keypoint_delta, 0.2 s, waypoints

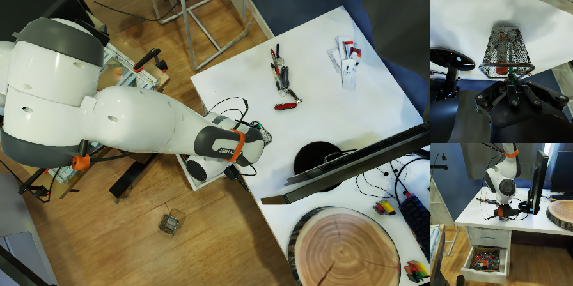R 150 922 243, 58 65 50, -65 0 76, 9. Camera 1038, 0 98 21, 100 0 0

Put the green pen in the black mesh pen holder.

R500500500514500484486500516
